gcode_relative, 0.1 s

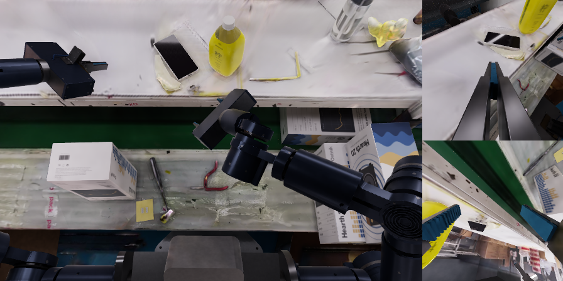R 451 -1 491, 51 31 -80, -71 68 -18, 91. L 544 282 582, 53 -53 -66, -70 -72 1, 0. Camera 74 -10 1261, 36 0 -93, 0 -100 0

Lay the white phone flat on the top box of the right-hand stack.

T1 G91 G1 X17.2 Y8.8 Z4.1 A1.9 B-1.0 C-2.9 S92.0
